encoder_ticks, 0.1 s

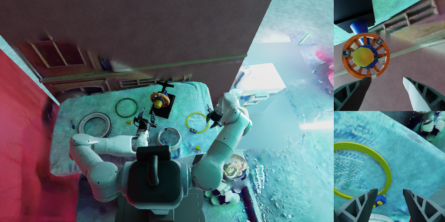R joints 10 -51 -71 -54 -134 41 -52, 424 -357 77, -14 30 -94, -90 -43 0, 42. L joints 27 -49 21 -112 130 2 -73, 480 45 214, 98 -17 -8, 19 91 36, 51. Camera -169 -33 1320, 50 -3 -86, -5 -100 0
2158,1471,1246,1435,522,2517,1454,42,2360,1490,2286,769,3526,2076,1215,51

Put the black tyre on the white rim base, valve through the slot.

2158,1471,1246,1435,522,2517,1454,41,2391,1497,2206,805,3432,2105,1226,50
